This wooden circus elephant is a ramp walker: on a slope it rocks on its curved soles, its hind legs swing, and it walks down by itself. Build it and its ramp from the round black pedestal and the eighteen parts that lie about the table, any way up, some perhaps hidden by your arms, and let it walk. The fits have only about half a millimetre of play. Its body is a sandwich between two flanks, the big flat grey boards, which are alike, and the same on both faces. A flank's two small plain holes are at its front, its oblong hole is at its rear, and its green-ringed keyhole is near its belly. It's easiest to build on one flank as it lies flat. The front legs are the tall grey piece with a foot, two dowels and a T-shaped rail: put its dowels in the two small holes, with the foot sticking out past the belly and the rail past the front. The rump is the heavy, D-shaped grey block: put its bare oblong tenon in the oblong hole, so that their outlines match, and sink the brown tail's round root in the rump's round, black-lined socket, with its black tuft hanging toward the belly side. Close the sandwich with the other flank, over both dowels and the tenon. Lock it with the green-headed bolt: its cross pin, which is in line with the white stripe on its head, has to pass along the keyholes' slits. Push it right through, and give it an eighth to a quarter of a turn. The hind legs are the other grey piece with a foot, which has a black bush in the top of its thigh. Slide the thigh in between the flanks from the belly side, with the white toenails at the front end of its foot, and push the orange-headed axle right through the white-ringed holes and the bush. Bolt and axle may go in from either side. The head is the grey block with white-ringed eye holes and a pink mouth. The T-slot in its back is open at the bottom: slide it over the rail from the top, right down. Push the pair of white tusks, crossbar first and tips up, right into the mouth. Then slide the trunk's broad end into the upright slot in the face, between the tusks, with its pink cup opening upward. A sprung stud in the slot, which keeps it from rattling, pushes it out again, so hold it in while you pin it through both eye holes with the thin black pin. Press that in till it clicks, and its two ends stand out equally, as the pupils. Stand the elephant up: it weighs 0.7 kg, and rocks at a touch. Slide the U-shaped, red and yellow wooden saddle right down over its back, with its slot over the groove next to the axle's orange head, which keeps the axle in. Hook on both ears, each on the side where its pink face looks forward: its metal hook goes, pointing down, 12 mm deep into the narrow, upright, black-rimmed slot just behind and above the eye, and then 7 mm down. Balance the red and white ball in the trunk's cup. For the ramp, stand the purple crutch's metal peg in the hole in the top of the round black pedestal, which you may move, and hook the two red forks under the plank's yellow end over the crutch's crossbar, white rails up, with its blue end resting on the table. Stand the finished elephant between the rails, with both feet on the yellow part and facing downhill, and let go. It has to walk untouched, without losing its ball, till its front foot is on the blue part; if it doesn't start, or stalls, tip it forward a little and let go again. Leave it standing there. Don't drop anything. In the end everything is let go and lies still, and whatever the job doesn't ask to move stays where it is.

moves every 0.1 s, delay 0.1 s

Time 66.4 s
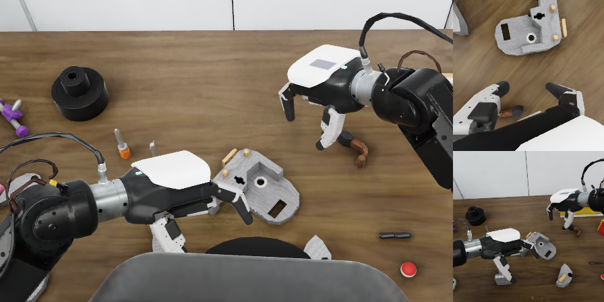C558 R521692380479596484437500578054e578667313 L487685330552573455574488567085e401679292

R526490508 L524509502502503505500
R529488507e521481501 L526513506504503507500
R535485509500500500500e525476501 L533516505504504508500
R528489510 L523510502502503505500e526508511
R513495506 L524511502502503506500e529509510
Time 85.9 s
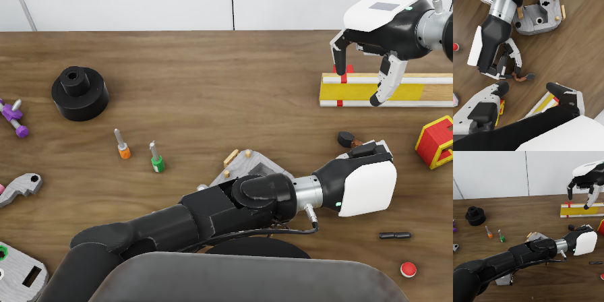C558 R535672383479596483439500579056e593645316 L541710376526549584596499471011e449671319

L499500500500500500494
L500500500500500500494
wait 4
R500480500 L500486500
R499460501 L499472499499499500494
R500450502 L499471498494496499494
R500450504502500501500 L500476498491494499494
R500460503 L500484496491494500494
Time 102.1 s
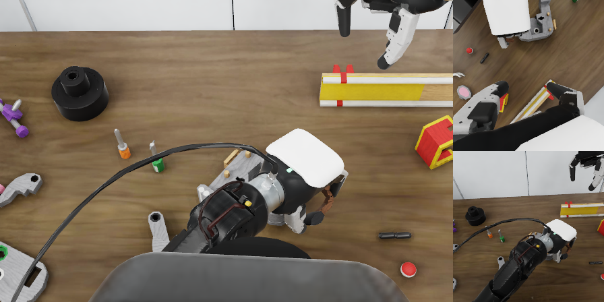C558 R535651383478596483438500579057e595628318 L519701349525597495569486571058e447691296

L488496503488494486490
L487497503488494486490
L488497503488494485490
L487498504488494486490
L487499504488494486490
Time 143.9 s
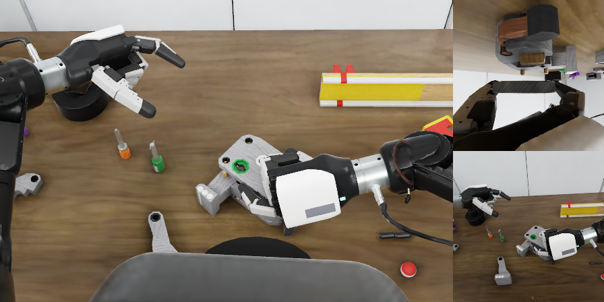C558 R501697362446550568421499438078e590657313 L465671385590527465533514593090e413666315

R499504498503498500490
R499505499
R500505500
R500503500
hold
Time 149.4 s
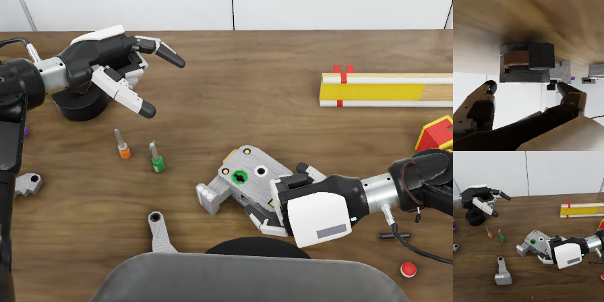C558 R505701357445549568422501437090e593659309 L465671385590527465533514593090e413667314

L499500499502495506460
L498499497505490512460
L498499495508489516461
L499500494509490516482
L508494493509492508493e548529496
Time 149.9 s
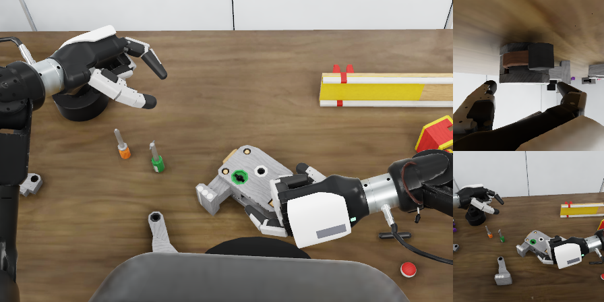C558 R504701357445549568422501437090e593659309 L461673386585548480516512598037e416671312

L510494492511493509500
L504498494511492513500
L502501494510492514500
L504502493510494514500
L504503492511495514500
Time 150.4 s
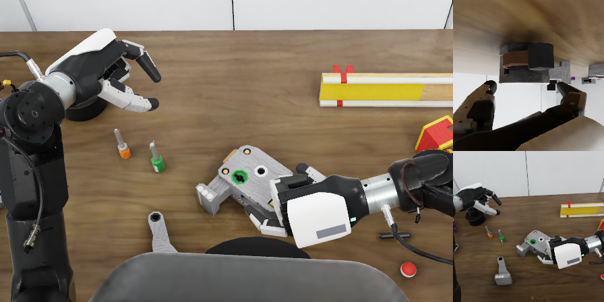C558 R504701357445549568422501437090e593659309 L462673384572570504499495600032e431681307

L503504493511495515500
L502506494511495516500e525516486
L503506494512497516500e530517484
L506505493512498514500
L502505494512498515500
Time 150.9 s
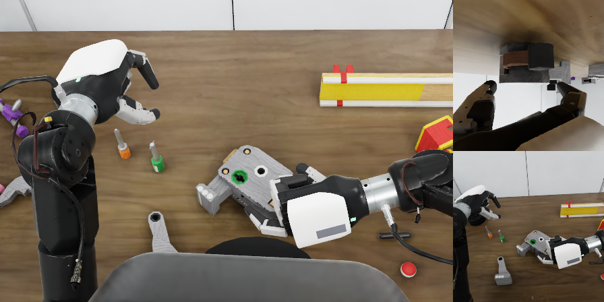C558 R504701357445549568422501437090e593659309 L461675382550583526495473596032e438688300

L501507494512499516500
L502508494512500516500e514515477
L502509493512500516500e513515475
L503509493511501515500
L501509494511502516500
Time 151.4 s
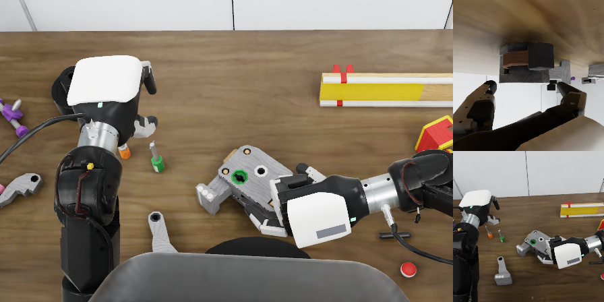C558 R504701357445549568422501437090e593659309 L460677381528585544501453589032e442694291

L500510494511503517500
L499510494511504517500
L498512494511505517500
L498512494511505517500
L497514494510506517500
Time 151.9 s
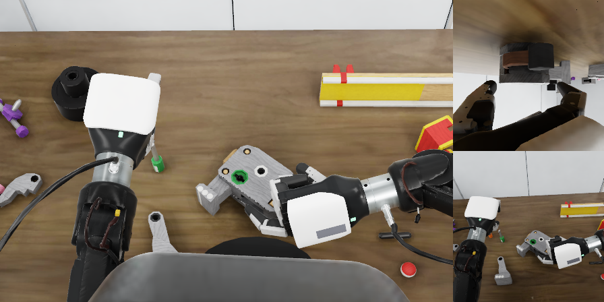C558 R504701357445549568422501437090e593659309 L459679379507576564523436574032e436698280

L498513494509507517500
L497513494509508517500
L497513495509508516500
L496513495509509517500
L496514495508510517500
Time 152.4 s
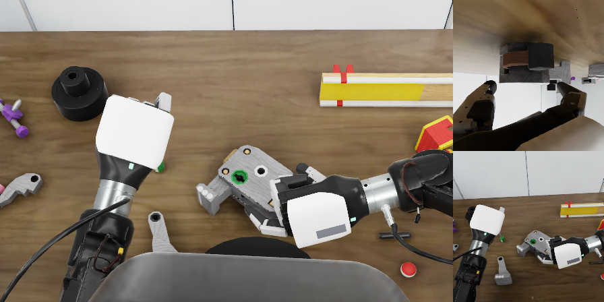C558 R504701357445549568422501437090e593659309 L458682377497563578549433556032e425698273

L496513495507511517500
L495513496507511516500
L495512496507512516500
L495513496506512516500
L495513497506513516500
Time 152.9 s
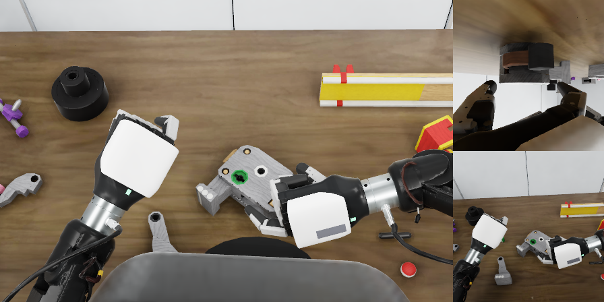C558 R504701357445549568422501437090e593659309 L457686375499550587574442535032e412694271

L496512497506513516500
L496512497505514516500
L496511497504514516500
L495510498503515516500
L496510499503515515500
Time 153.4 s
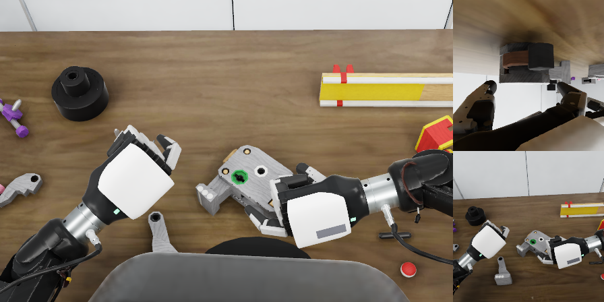C558 R504701357445549568422501437090e593659309 L457691372509543590591460510032e401687274

L496509499503516515500
L496510499502516514500e478474520
L495510499501516514500e479473522
L495510499501516515500
L496509500500516515500
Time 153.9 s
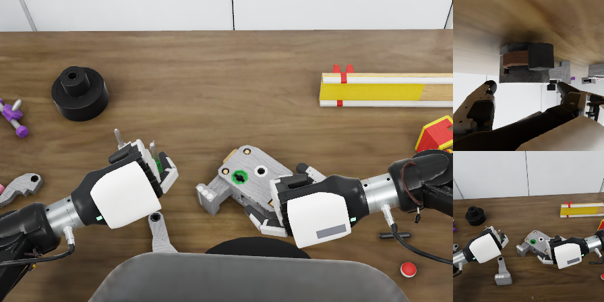C558 R504701357445549568422501437090e593659309 L456697370524543587597482482032e393677283

L496510500499516514500
L498508504499511510500
L499507507499506506500
L501506507500504504500e500488516
L502507505500504503500e500488515
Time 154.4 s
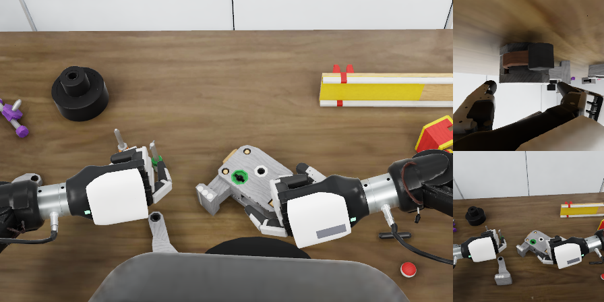C558 R504701357445549568422501437090e593659309 L455701371531548582594496467032e391670291

L502506505500504503500
L501505506499504503500
L501502505500502502500
L502500504
L502501501
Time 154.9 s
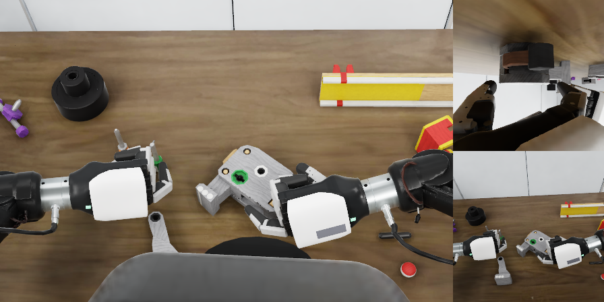C558 R504701357445549568422501437090e593659309 L455703373533549580593498463032e391667295

hold
hold
hold
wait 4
L502502505
L503504508
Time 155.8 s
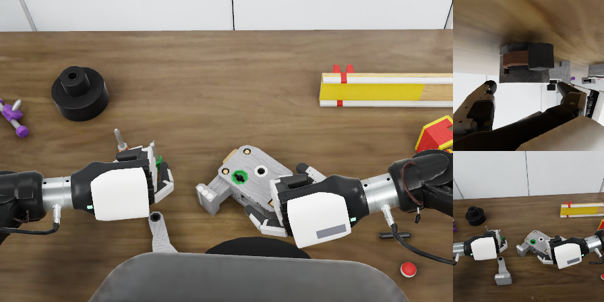C558 R504701357445549568422501437090e593659309 L455704373533549581593499463032e392667296

L504504509
L504504508
L503503506e503495510
L503503505e502493510
L502503505
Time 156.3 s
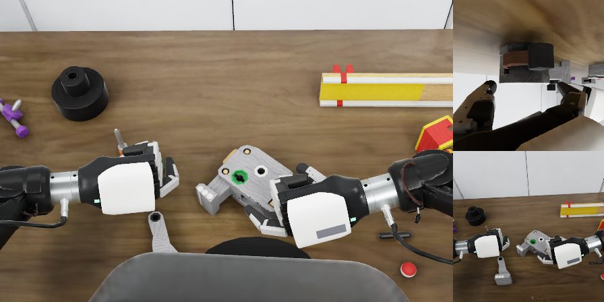C558 R504701357445549568422501437090e593659309 L458706376534549580592498461032e395667300

L500503508
L500501506
L502500502500501499481
L501499500500501499481
L500499500500500500494
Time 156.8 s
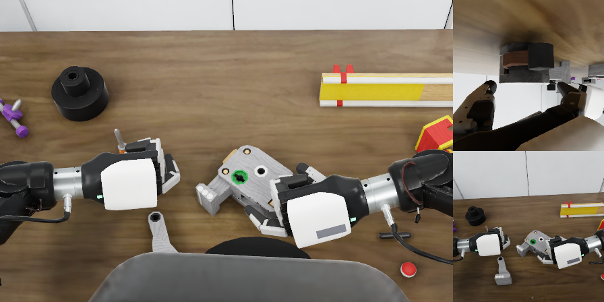C558 R504701357445549568422501437091e593659309 L458707379533549581592500462013e396666302

hold
hold
hold
hold
L500500500499500499493
L500500500499500499493
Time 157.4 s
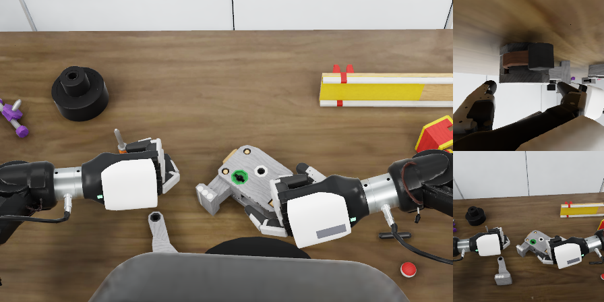C558 R504701357445549568422501437091e593659309 L458706378534549580592499462012e397666302

hold
hold
hold
hold
L500500500500500500496
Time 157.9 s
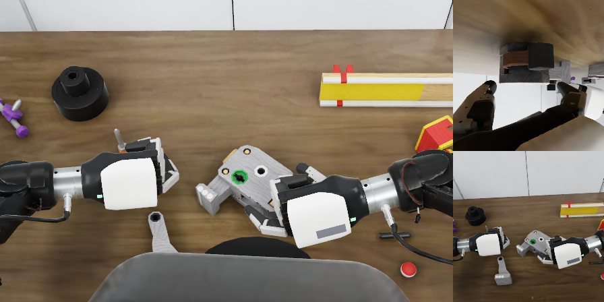C558 R504701357445549568422501437091e593659309 L458706378534549580592499462007e397666302

hold
hold
hold
hold
hold
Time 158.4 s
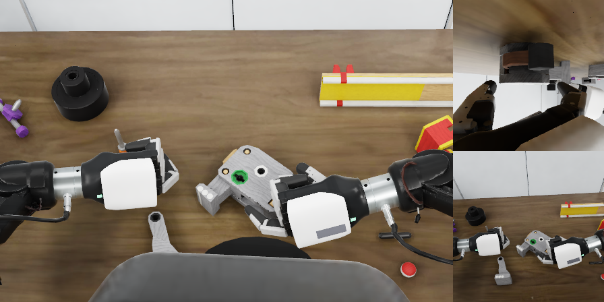C558 R504701357445549568422501437091e593659309 L458706378534549580592499462003e397666302

hold
hold
hold
hold
hold
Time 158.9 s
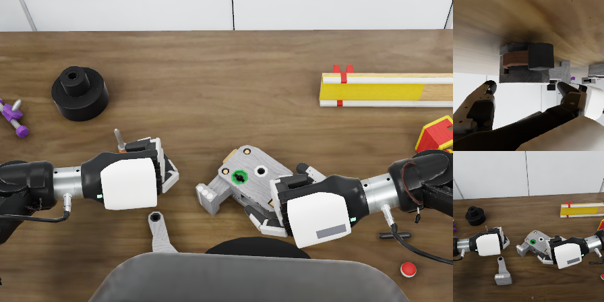C558 R504701357445549568422501437091e593659309 L458706378534549580592499462000e397666302

hold
hold
hold
L500486500
L500473500499499500500
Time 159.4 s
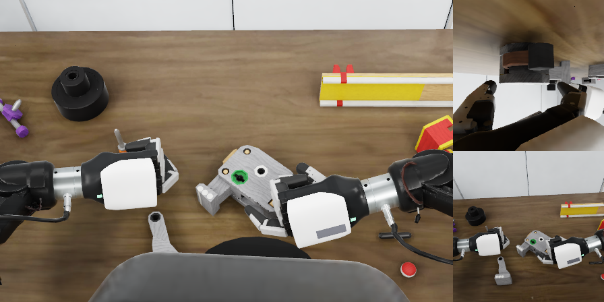C558 R504701357445549568422501437091e593659309 L458706378534549580592499462000e396666302

L500476504494494496500
L500486508489490494500
L501498507486489493500
L502501506486489493500
L502501507487488492500e499495504
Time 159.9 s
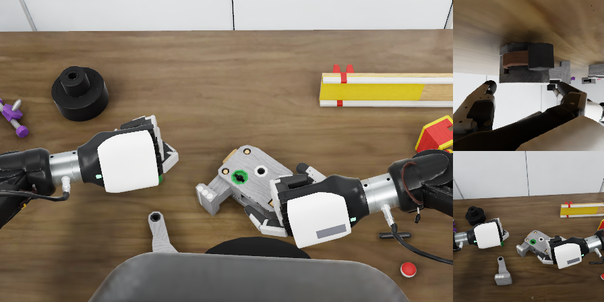C558 R504701357445549568422501437091e593659309 L458700381527561574596485478000e394663302

L502502506486489492500e498492505
L501505505487490495500
L500503507487489495500
L502503507486489493500
L503501507486489492500e501493507
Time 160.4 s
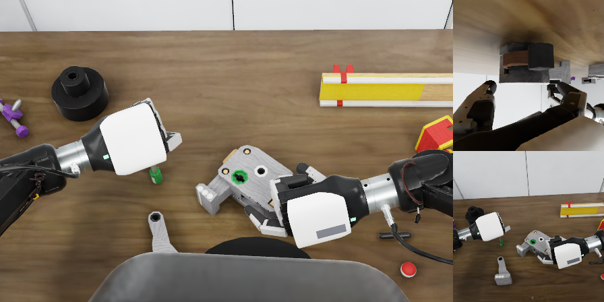C558 R504701357445549568422501437091e593659309 L458701385521575562595470504000e394662303

L503502507486489493500e500489509
L501503507487489495500
L500502508487489495500
L501502507487489493500
L503501507486489493500e503492509
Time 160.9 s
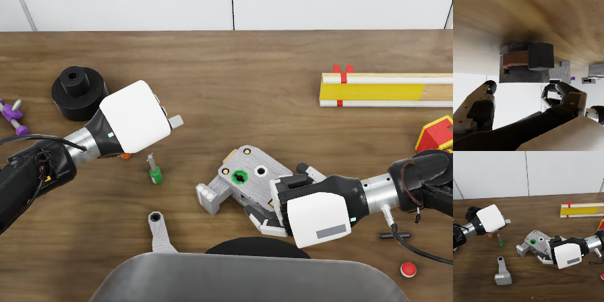C558 R504701357445549568422501437091e593659309 L458703388520586548589464529000e395661305

L503501507486489493500e503489511
L501502508487489495500
L499501509487489494500
L500502509487488493500
L502501510487488493500
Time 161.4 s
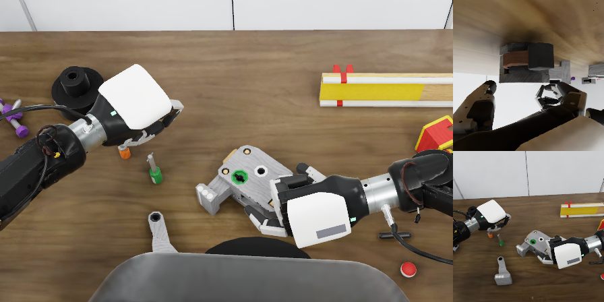C558 R504701357445549568422501437091e593659309 L459704390524593527575464556000e398659309

L502500509487488493500e507495510
L502500509486488493500e507494510
L500501510487488494500
L501502510486488494500
L502501509486488493500
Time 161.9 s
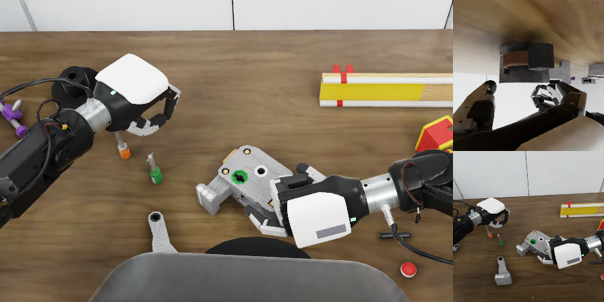C558 R504701357445549568422501437091e593659309 L460705394532594509557474578000e402658313

L502500510487488493500
L501500510487488492500
L501501510486488492500
L501501510486488493500
L501501510486487493500
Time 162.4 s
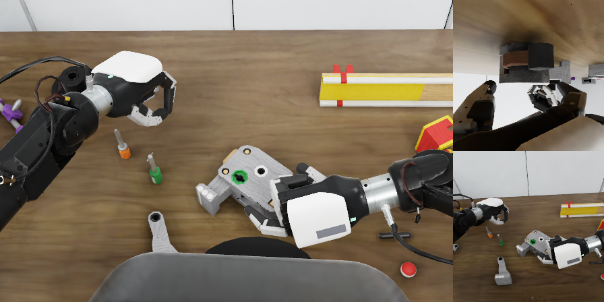C558 R504701357445549568422501437091e593659309 L460706397543590493538489592000e407659316

L502504507491491495500
L502507504496496497500
L501509501498498499500
L501509501498498499500
L501508501
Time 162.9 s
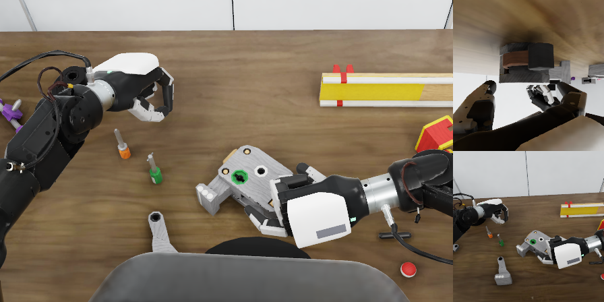C558 R504701357445549568422501437091e593659309 L460709399547588489529496596000e411659318

L501508501498499498500
L502508501
L501505501
L502501501
hold
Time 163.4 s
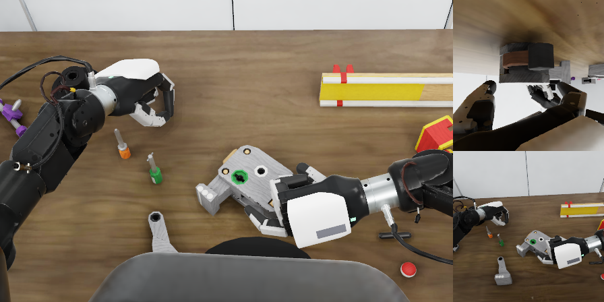C558 R504701357445549568422501437091e593659309 L460713399548587488528498596000e412659318

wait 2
L500483496505504503540
L499468491511510506540
L497466488514513508526
L494473487515513508507
L494482485514513508500
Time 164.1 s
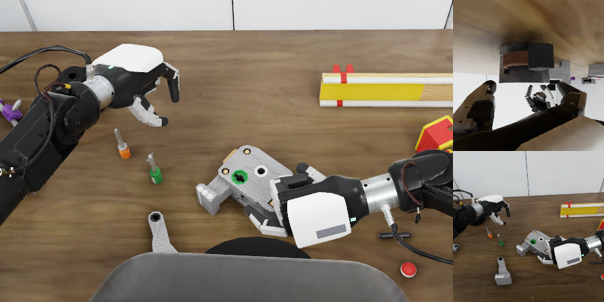C558 R504701357445549568422501437091e593659309 L461700396541591497542484589032e405656316

L495486484513513508500
L495487484513513508500
L495488484514514508500
L495490484514514508500
L495492485513513508500
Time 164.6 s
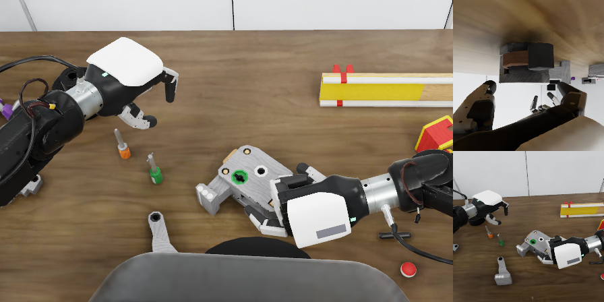C558 R504701357445549568422501437091e593659309 L460693391531594511562471573032e396653311

L496494485513513508500
L496495485513513508500
L496496484513513508500
L495498485513513508500
L495500484513513508500e487486493
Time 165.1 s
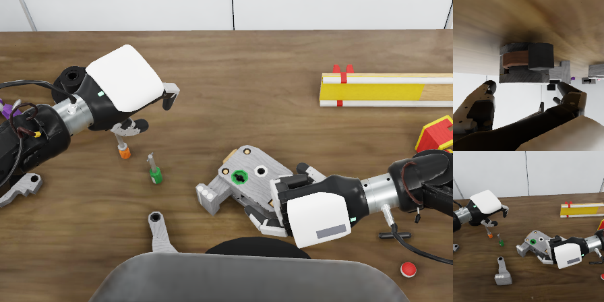C558 R504701357445549568422501437091e593659309 L458689384523593530581465547033e390649307

L495501485513512508500e488484494
L494503485513512509500
L496500487513512508500
L496502486513513508500
L496504486513513508500e493489496
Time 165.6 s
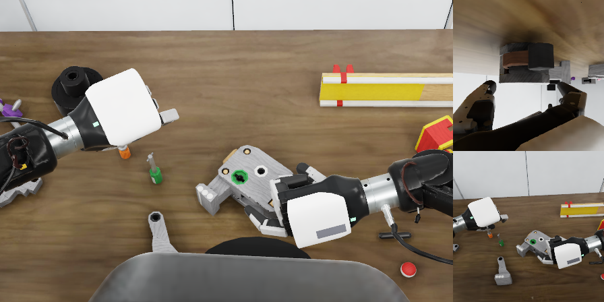C558 R504701357445549568422501437091e593659309 L457688378520585548593468519033e385645304

L496508485512513508500e494489497
L495509486513512508500
L496508487514512508500
L496509487514513507500
L496514486513513507500
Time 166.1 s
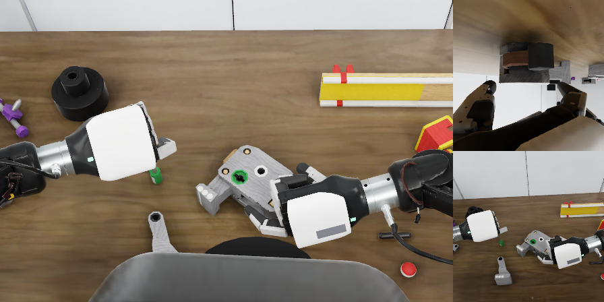C558 R504701357445549568422501437091e593659309 L457691373522576561597477492033e383643303

L495516487513512507500
L495519487513511508500
L496520487512511507500
L497515491507507504500
L499514497503503502500
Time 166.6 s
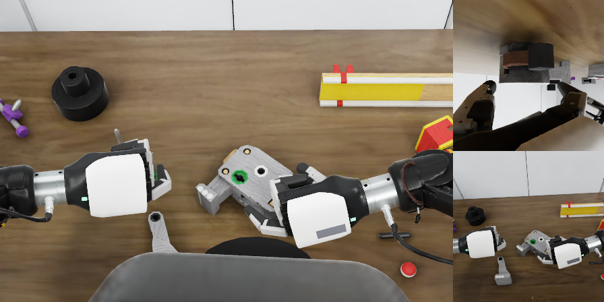C558 R504701357445549568422501437091e593659309 L455697367528564572595493469033e383645301

L500513502503502502500
L501514502503502501500
L501512501502502501500
L501511500501502501500
L501510501502502501500
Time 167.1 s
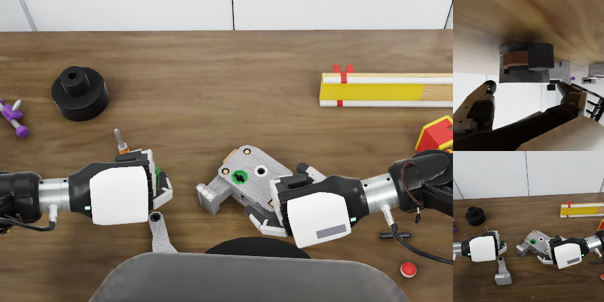C558 R504701357445549568422501437091e593659309 L455702367529561573594496465033e385649302

L501509501502502501500
L501510501502502501500
L500507500
L500504499
L500502499
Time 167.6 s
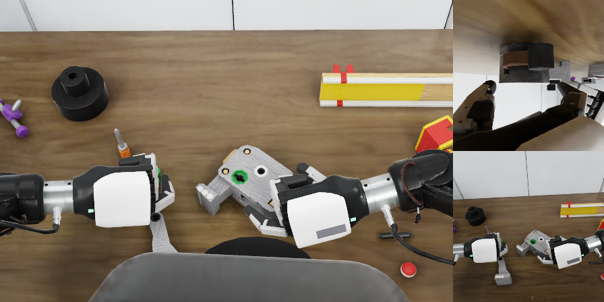C558 R504701357445549568422501437091e593659309 L456706368531560574593498463033e386651303

L500502499
L500502499
L499502499
L499501499
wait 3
L501503503
L502506506
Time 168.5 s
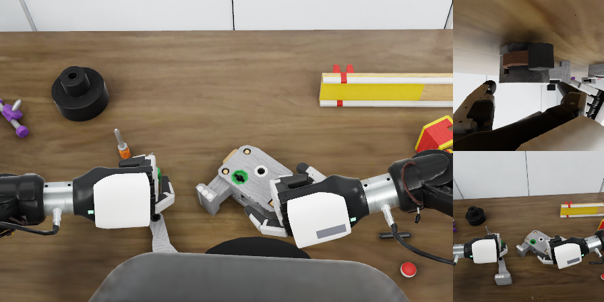C558 R504701357445549568422501437091e593659309 L456706368531560574593498463033e387651303

L503507508
L503506508
L502503506
L502502506
L503503507
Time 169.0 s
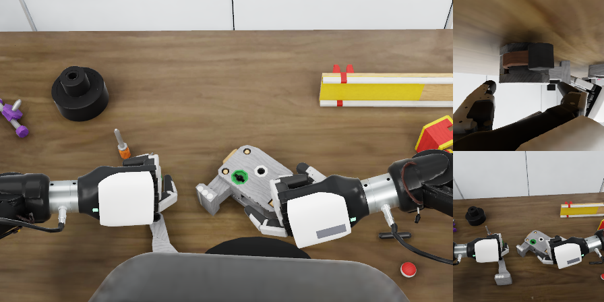C558 R504701357445549568422501437091e593659309 L456709370531560574593498463033e390654305

L503504508
L502502505e504507500
L501500503500500500485e502505498
L501498502500499499485
L500499500500499500494
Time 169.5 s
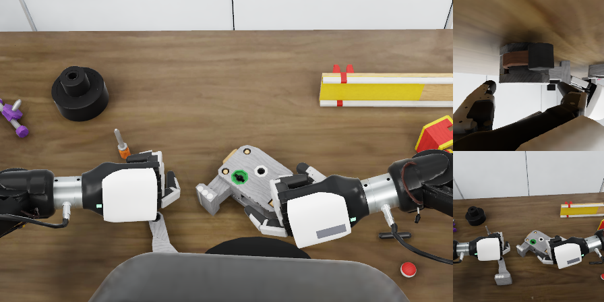C558 R504701357445549568422501437091e593659309 L457710373531559574593499463025e391656305

L500500500
hold
hold
hold
L500500501499500500490
L500500500499500500490
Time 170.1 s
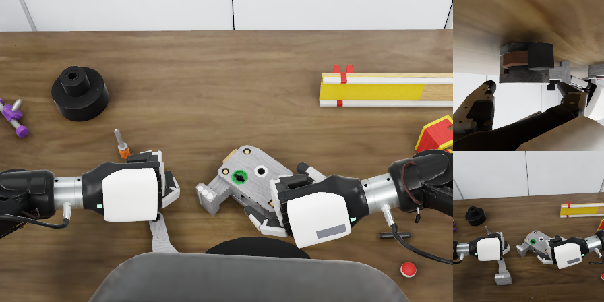C558 R504701357445549568422501437091e593659309 L457710372530560574593499463022e391656305

hold
hold
hold
hold
L500500500500500500487
L500500500500500500487
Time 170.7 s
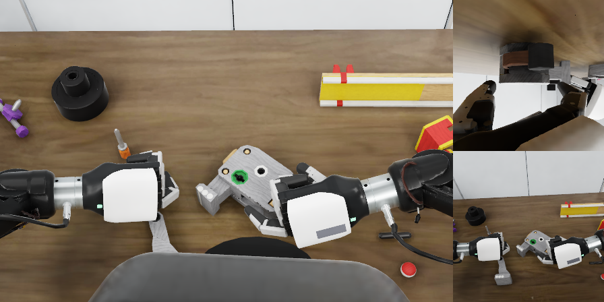C558 R504701357445549568422501437092e593659309 L457710372530560574593499463016e391656305

L500500500500500500489
L500500500500500500489
L500500500500500500489
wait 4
L500486501499499500490
L500471501498498499490
L501474505494494497490
L501485508490490495490
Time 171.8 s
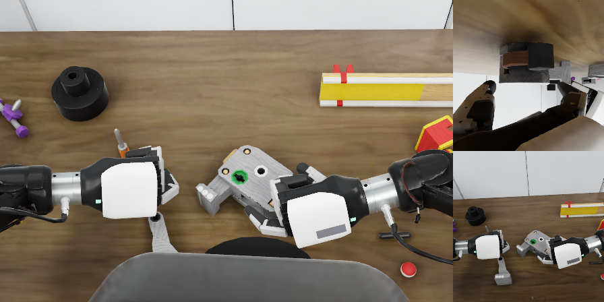C558 R504701357445549568422501437092e593659309 L457704373529564572594495467016e389653305

L502496507487488494490
L503499506486488494490
L503500507486488494490
L503500507486488493490
L504500507486488493490
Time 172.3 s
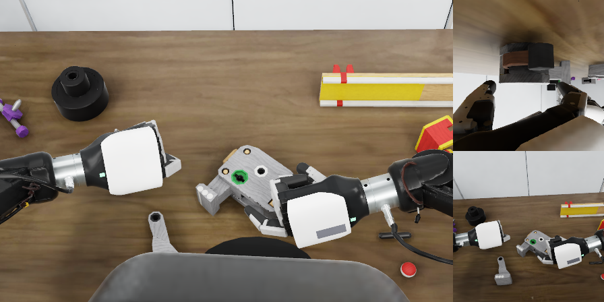C558 R504701357445549568422501437092e593659309 L457704376522577561598481489016e389651306

L504500507486488494490e503495507
L504501506486488494490e503493508
L503500507487489495490
L502500508487489495490
L503501507486488494490
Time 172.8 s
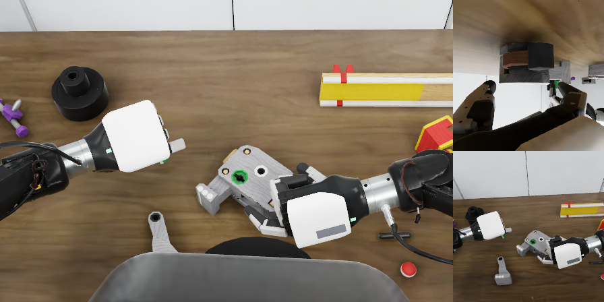C558 R504701357445549568422501437092e593659309 L459704379520589541594470519016e391650308

L503500508486488494490
L503499508486488494490e505492510
L503499509486488494490e505490511
L501500510487488496490
L500501510487487496490
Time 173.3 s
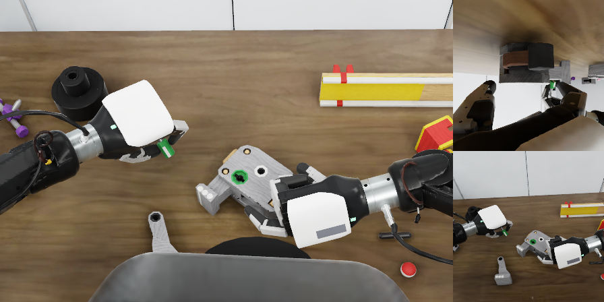C558 R504701357445549568422501437092e593659309 L460704382523595521583469546016e393649311

L501501509486487495490
L502499509487487494490
L502498511487487494490
L502499510486487494490e508497509
L501499510486487494490
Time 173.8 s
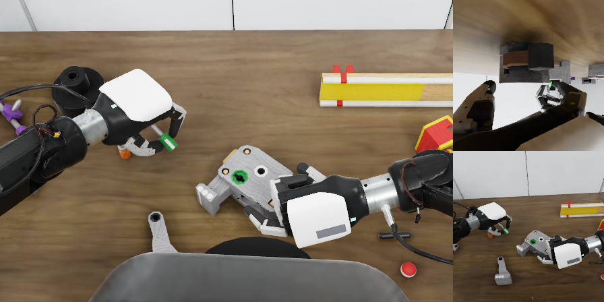C558 R504701357445549568422501437092e593659309 L461705384530595503569476568016e396650313

L501500510487488495490
L501501510486487495490
L501500510486487495490
L502499510486487495490
L502499510486487494490
